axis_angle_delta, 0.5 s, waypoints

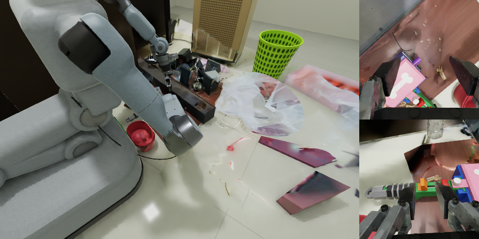R 269 126 137, -2 82 -57, 100 4 1, 28. L 447 99 159, -3 -31 -95, -59 -76 27, 69. Camera -97 -660 893, 43 53 -74, 77 -63 0

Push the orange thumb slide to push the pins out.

right position: 0.0 0.2 0.3; rotation: 0.97 -0.18 0.17 0.3; gripper: 3.0
left position: -6.7 4.6 -3.5; rotation: 0.40 0.08 0.91 33.4; gripper: 7.0
